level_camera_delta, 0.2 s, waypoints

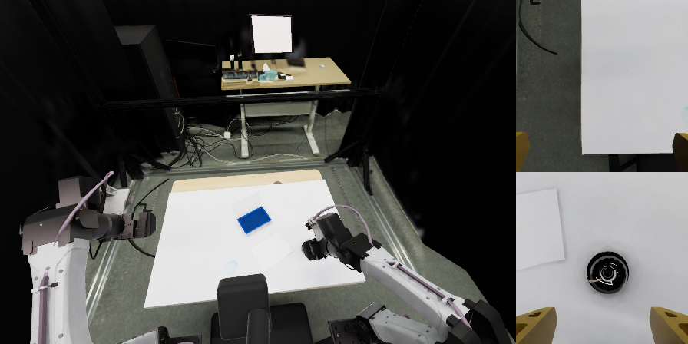R 196 750 325, -19 87 45, 91 0 40, 60. L -365 544 292, -3 88 47, 100 -1 9, 94. Camera 865, -1 74 67, 100 2 0

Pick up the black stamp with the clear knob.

R499510506500500501494 L500500500
